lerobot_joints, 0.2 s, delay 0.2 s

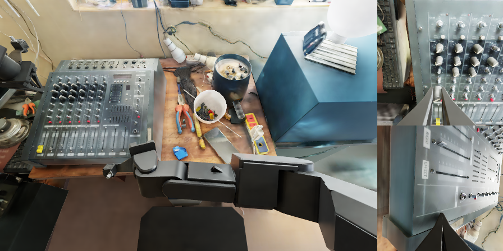R joints -29 1 86 -89 24 8 66, 429 173 114, 72 36 -59, 61 9 79, 0. L joints 42 -57 -41 67 66 1 -75, 592 509 203, 20 0 -98, 2 -100 1, 11. Torso joints 20. Base. Camera 220 24 611, 50 0 -87, 0 -100 0
{"right_j1.pos": -28.9, "right_j2.pos": 0.7, "right_j3.pos": 86.1, "right_j4.pos": -89.0, "right_j5.pos": 23.9, "right_j6.pos": 8.0, "right_j7.pos": 65.6, "right_grip.pos": 0, "left_j1.pos": 41.9, "left_j2.pos": -57.5, "left_j3.pos": -40.8, "left_j4.pos": 66.8, "left_j5.pos": 66.5, "left_j6.pos": 0.6, "left_j7.pos": -74.7, "left_grip.pos": 11, "t1.pos": 20.0, "forward.pos": 0.0, "left.pos": 0.0, "turn_left.pos": 0.0}

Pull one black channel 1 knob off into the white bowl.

{"right_j1.pos": -28.4, "right_j2.pos": 0.9, "right_j3.pos": 86.3, "right_j4.pos": -88.3, "right_j5.pos": 23.5, "right_j6.pos": 8.3, "right_j7.pos": 65.5, "right_grip.pos": 0, "left_j1.pos": 41.3, "left_j2.pos": -57.4, "left_j3.pos": -40.7, "left_j4.pos": 73.5, "left_j5.pos": 66.6, "left_j6.pos": 6.5, "left_j7.pos": -74.9, "left_grip.pos": 0, "t1.pos": 20.0, "forward.pos": 0.0, "left.pos": 0.1, "turn_left.pos": 0.0}
